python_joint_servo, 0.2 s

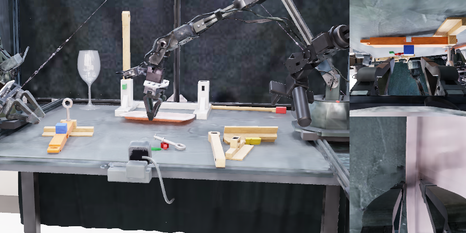R joints -13 32 -5 1 50 -7, 114 42 25, 3 21 -98, 99 -11 1, 17. L joints -90 5 61 -114 -68 34, -167 284 70, 17 -85 -50, 98 13 11, 48. Camera -1398 -212 321, 97 12 -19, 12 -99 1
right.servo_j([-0.229, 0.552, -0.088, 0.020, 0.875, -0.124])
right.gripper.move(0.017)
left.servo_j([-1.567, 0.083, 1.060, -1.986, -1.185, 0.591])
left.gripper.move(0.048)

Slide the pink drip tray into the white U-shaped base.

right.servo_j([-0.221, 0.535, -0.043, 0.042, 0.858, -0.200])
right.gripper.move(0.000)
